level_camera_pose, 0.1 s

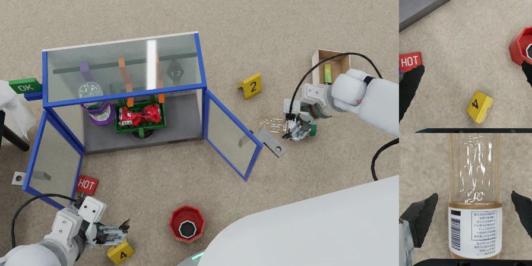R 255 1140 449, -38 93 6, 14 0 99, 78. L -211 970 165, 26 82 51, 89 0 -46, 100. Camera 1172, 0 94 35, 100 0 0
R564785362462593506514500599078 L447743291526582551589500454100

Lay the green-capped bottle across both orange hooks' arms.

R564786363462593506514500599037 L447743291526582551589500454101
